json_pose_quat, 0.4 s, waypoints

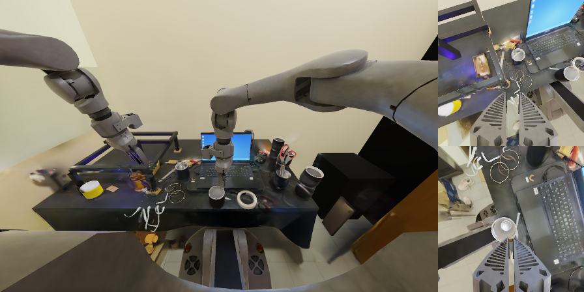R 204 11 132, -3 0 -100, 95 -32 -3, 10. L 218 376 262, 24 -9 -97, -38 -93 0, 33. Base. Camera -236 26 613, 86 0 -51, 0 -100 -1
{"right": {"position": [0.204, 0.011, 0.132], "rotation": [0.009, -0.814, -0.581, 0.012], "gripper": 0.010}, "left": {"position": [0.218, 0.376, 0.262], "rotation": [0.024, 0.973, -0.190, 0.126], "gripper": 0.033}, "base": [0.000, 0.000, 0.000]}

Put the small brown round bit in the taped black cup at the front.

{"right": {"position": [0.202, 0.029, 0.135], "rotation": [0.002, -0.818, -0.576, 0.002], "gripper": 0.007}, "left": {"position": [0.218, 0.376, 0.261]}}
